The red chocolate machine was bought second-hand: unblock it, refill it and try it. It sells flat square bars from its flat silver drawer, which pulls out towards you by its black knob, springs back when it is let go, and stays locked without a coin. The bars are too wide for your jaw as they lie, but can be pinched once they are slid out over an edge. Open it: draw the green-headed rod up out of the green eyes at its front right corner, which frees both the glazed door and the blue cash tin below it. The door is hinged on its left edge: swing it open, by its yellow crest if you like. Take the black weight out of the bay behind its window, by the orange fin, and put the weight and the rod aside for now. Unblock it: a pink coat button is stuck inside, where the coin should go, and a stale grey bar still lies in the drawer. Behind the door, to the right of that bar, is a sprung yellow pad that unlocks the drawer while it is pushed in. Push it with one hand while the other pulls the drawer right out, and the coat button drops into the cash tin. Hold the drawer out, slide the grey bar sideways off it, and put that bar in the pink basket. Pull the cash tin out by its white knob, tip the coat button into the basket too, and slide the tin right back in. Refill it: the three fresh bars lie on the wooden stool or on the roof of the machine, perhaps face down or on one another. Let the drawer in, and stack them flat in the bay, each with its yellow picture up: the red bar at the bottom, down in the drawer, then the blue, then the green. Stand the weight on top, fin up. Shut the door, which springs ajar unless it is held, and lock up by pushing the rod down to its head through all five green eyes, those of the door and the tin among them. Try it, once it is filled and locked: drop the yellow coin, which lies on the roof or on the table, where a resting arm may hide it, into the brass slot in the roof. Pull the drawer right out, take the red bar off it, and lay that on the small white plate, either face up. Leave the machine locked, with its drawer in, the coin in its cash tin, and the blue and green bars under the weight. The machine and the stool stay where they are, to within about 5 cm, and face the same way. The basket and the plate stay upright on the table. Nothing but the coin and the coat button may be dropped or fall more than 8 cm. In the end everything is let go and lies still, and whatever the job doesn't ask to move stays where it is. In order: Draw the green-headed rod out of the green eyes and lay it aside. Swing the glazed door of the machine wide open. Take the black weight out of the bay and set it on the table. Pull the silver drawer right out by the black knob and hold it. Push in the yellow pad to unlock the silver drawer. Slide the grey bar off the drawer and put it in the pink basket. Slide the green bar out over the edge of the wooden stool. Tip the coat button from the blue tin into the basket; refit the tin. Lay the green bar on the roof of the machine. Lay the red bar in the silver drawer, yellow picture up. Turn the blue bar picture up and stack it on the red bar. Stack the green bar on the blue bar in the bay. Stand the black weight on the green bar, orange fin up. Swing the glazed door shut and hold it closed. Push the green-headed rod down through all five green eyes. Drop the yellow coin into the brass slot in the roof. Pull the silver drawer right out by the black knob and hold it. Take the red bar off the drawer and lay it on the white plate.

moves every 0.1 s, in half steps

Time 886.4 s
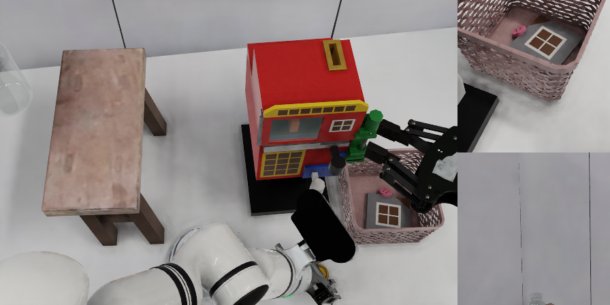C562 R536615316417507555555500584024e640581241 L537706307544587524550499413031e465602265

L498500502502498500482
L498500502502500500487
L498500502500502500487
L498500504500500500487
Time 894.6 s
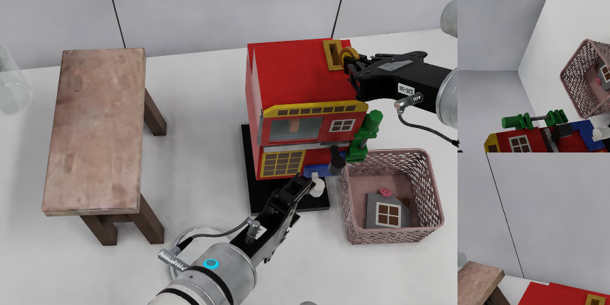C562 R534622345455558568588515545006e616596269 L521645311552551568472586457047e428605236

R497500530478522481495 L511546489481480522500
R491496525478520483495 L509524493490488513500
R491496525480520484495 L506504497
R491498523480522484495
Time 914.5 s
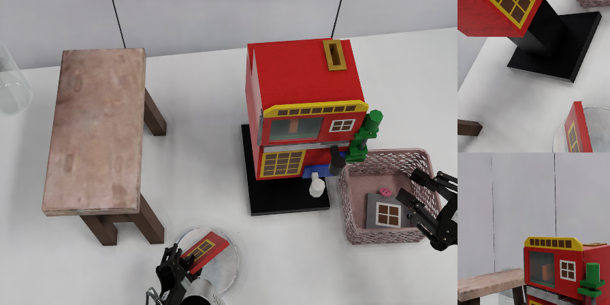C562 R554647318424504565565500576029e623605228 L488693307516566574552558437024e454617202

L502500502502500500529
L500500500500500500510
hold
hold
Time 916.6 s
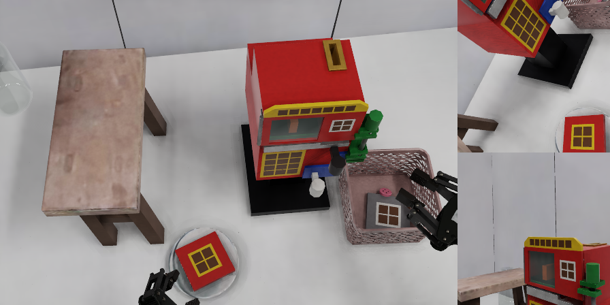C562 R554647318424504565565500576029e623605228 L486673293516565574552558437043e444608187

L498504498
hold
hold
hold
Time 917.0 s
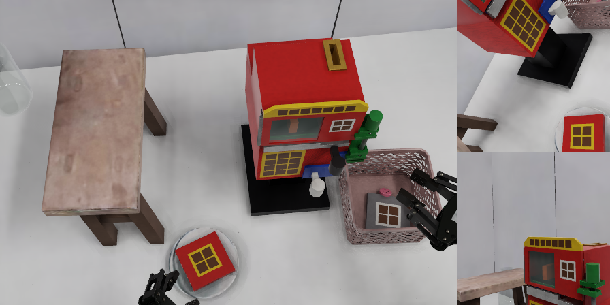C562 R554647318424504565565500576029e623605228 L486673292516565574552558437043e444608187

hold
hold
hold
hold
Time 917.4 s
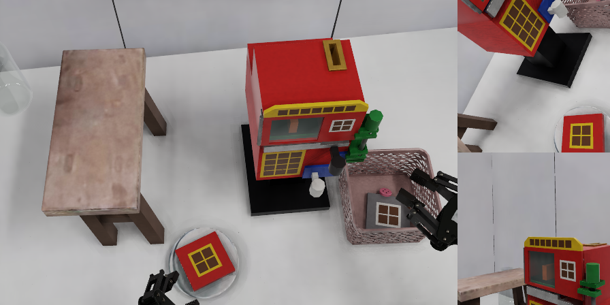C562 R554647318424504565565500576029e623605228 L486674292516566574552558437043e444608187

hold
hold
hold
hold
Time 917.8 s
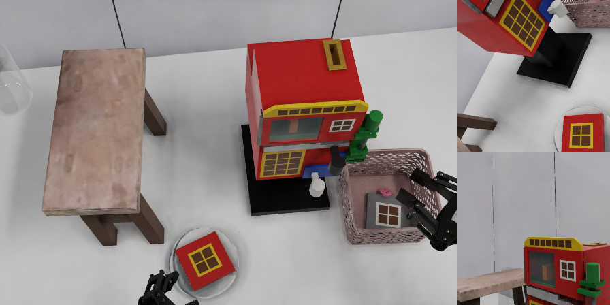C562 R554647318424504565565500576029e623605228 L486674292516566574552558437043e444608187

done
